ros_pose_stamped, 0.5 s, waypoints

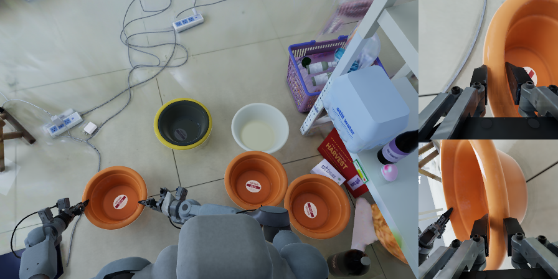R 356 323 110, 27 80 -54, -15 -52 -84, 16. L 373 580 108, 66 -25 -71, 9 -91 40, 22. Camera -6 25 1576, 42 -2 -91, -4 -100 0
right_pose: {position: {x: 0.3560, y: 0.3227, z: 0.1097}, orientation: {x: -0.868, y: 0.130, z: -0.084, w: 0.473}}
right_gripper: {position: 0.0163}
left_pose: {position: {x: 0.3727, y: 0.5795, z: 0.1085}, orientation: {x: 0.919, y: 0.112, z: 0.336, w: 0.176}}
left_gripper: {position: 0.0219}

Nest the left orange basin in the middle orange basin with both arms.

right_pose: {position: {x: 0.3507, y: 0.2789, z: 0.1936}, orientation: {x: -0.863, y: 0.161, z: -0.101, w: 0.469}}
right_gripper: {position: 0.0000}
left_pose: {position: {x: 0.3850, y: 0.5338, z: 0.1935}, orientation: {x: 0.922, y: 0.080, z: 0.329, w: 0.188}}
left_gripper: {position: 0.0000}
